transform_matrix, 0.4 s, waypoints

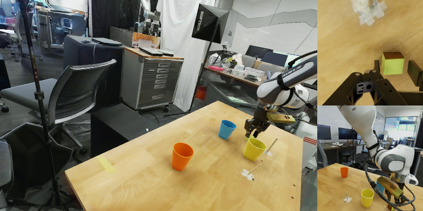R 595 -326 37, -3 1 -100, 39 92 0, 48. Camera 374 538 452, 69 -57 -44, -56 -81 19
matrix: -0.920 0.392 -0.026 0.595 0.392 0.920 0.008 -0.326 0.027 -0.003 -1.000 0.037; gripper: 0.048

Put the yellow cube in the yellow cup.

matrix: -0.909 0.416 -0.004 0.598 0.416 0.909 0.004 -0.326 0.005 0.002 -1.000 0.032; gripper: 0.049
